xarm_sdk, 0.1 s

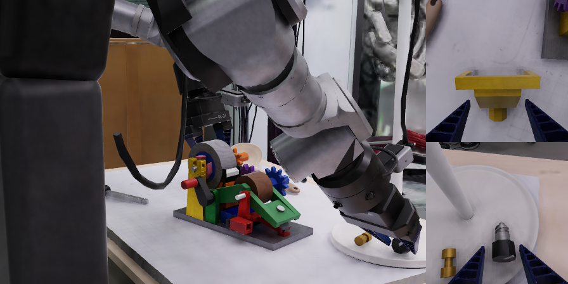R 433 -245 29, 74 18 -65, 23 -97 -1, 45. L 364 229 67, 12 -33 -94, -93 -36 1, 68. Camera -261 -909 385, 47 86 -21, 88 -48 0
right.set_servo_cartesian([432.9, -244.7, 28.6, -179.4, -49.6, 12.9])
right.set_gripper_position(368)
left.set_servo_cartesian([364.2, 229.5, 66.5, 179.6, -20.7, -68.5])
left.set_gripper_position(561)

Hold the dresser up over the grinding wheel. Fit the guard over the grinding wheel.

right.set_servo_cartesian([434.5, -245.6, 27.3, -179.5, -49.6, 13.0])
right.set_gripper_position(361)
left.set_servo_cartesian([364.9, 229.4, 62.6, 179.7, -20.6, -68.6])
left.set_gripper_position(556)
